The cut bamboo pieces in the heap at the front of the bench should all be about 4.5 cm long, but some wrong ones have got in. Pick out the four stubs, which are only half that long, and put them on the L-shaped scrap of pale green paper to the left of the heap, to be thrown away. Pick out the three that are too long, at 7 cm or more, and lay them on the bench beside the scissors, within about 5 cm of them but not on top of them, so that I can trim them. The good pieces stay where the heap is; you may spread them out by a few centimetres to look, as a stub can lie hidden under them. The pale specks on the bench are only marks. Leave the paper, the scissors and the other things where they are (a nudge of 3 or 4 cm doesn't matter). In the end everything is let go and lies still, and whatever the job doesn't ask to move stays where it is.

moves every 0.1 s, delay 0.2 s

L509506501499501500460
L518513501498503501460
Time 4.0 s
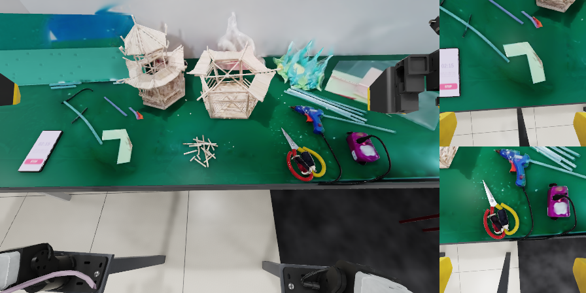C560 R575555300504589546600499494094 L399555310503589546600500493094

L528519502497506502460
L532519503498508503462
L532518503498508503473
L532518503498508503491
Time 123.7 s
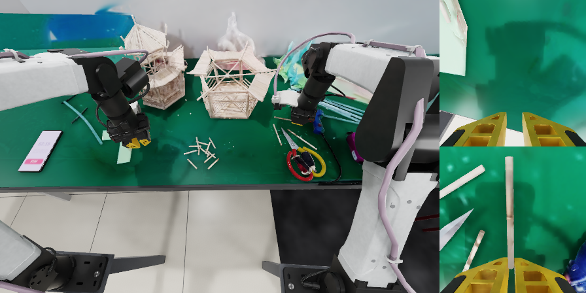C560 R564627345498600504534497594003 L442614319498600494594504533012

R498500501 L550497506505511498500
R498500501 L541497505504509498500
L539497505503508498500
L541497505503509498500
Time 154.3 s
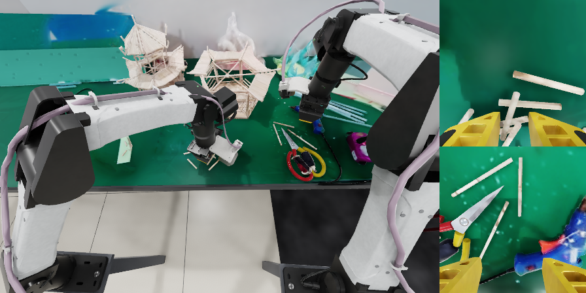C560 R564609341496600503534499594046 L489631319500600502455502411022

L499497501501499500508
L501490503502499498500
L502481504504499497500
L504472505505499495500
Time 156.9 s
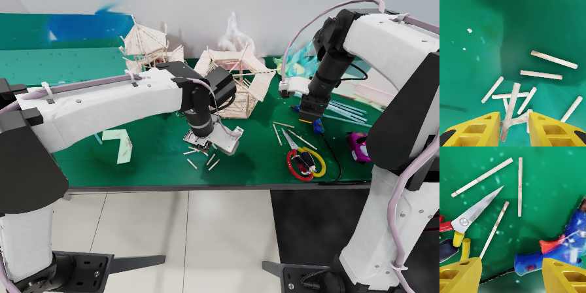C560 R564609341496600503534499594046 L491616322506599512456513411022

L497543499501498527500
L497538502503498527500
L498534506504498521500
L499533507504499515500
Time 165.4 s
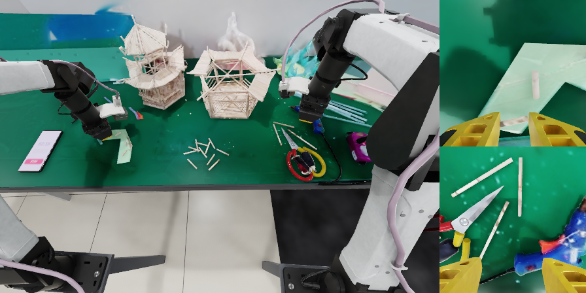C560 R564609341496600503534499594046 L400630340498600500556501417024

hold
hold
hold
hold
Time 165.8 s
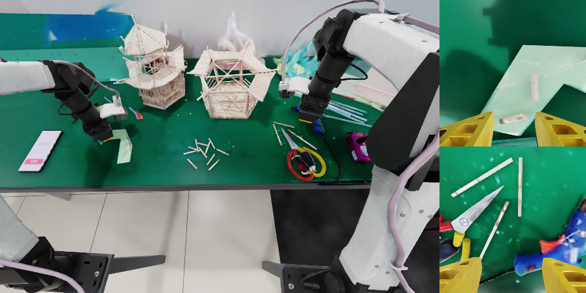C560 R564609341496600503534499594046 L400630340498600500556501417032

L499489503503500501500
L499479506506500501500
L499465509510500501515
L499452512514500501515
L499443504508500501508
L499443494500500501500
L499454491497500500500
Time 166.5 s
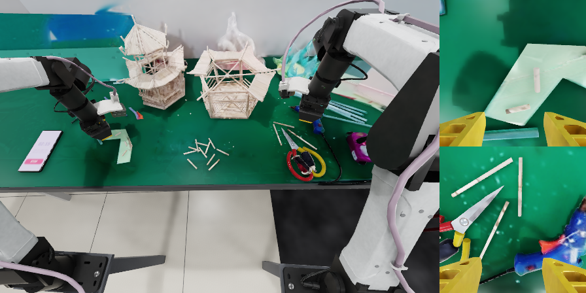C560 R564609341496600503534499594046 L400624341498600504556504417046

L498461494500500501500
L498470498
L499474502505500501500
L499476507507501501500
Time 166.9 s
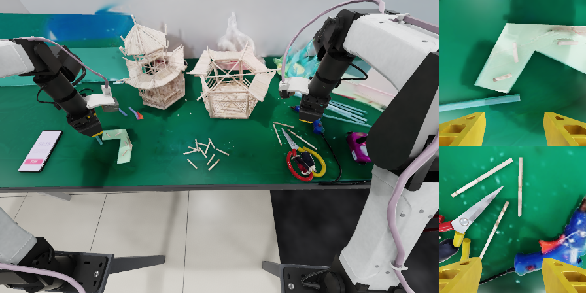C560 R564609341496600503534499594046 L400616336499600495556497417046

L499476506507500501500
L499476506506500501500
L499476506506500501500
L499480506506500501500
L499488503504500501500
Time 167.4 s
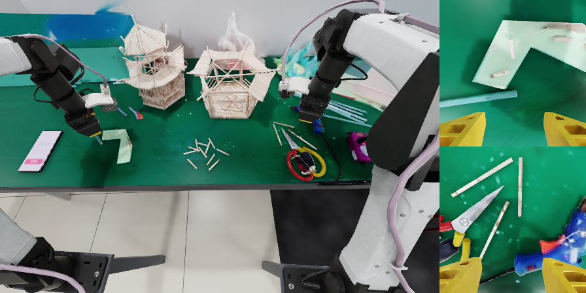C560 R564609341496600503534499594046 L400614336499600496556497417046

L499497500
hold
L499502500
L499502500
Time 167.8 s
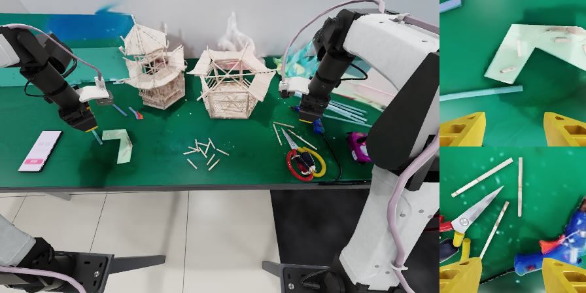C560 R564609341496600503534499594046 L400609337498600501556502417046

L499502500
L499502500
L500502500
L500502500
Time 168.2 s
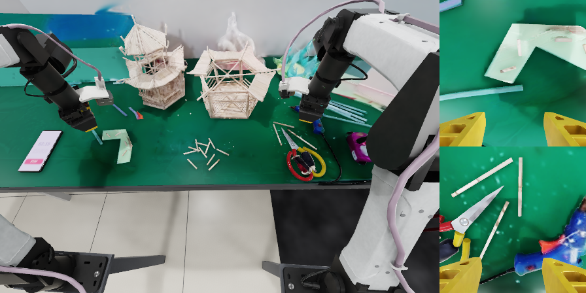C560 R564609341496600503534499594046 L399609337498600501556502417046

L500502500
hold
L500502500
hold
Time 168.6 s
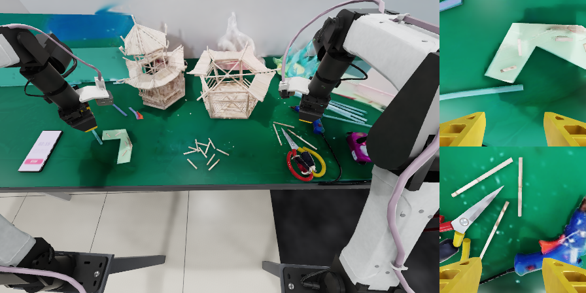C560 R564609341496600503534499594046 L399609337498600501556502417046

hold
hold
hold
hold
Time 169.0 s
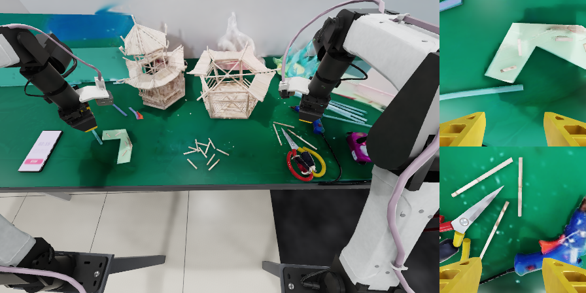C560 R564609341496600503534499594046 L399609337498600501556502417046

done
